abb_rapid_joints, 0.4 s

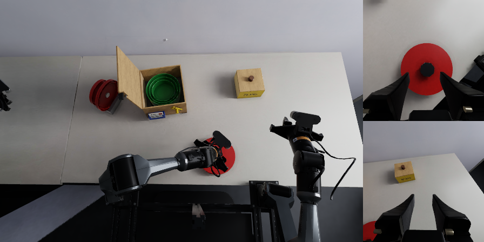R joints -11 46 -35 -1 35 2, 244 -351 253, 74 -16 -65, -21 -98 1, 36. L joints -72 109 -70 17 36 -41, 155 -87 105, 26 -28 -92, -70 -71 2, 64. Camera -1 1 1031, 30 5 -95, 1 -100 -5
T_ROB_R: MoveAbsJ [-11.1,46.0,-35.1,-1.5,35.2,1.7], vmax, fine, tool0;
T_ROB_R: g_MoveTo 36.2;
T_ROB_L: MoveAbsJ [-72.2,109.5,-70.1,16.5,35.8,-40.8], vmax, fine, tool0;
T_ROB_L: g_MoveTo 64.0;

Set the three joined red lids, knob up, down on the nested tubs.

T_ROB_R: g_MoveTo 36.6;
T_ROB_L: MoveAbsJ [-73.8,111.2,-69.5,18.3,34.1,-43.0], vmax, fine, tool0;
T_ROB_L: g_MoveTo 64.7;
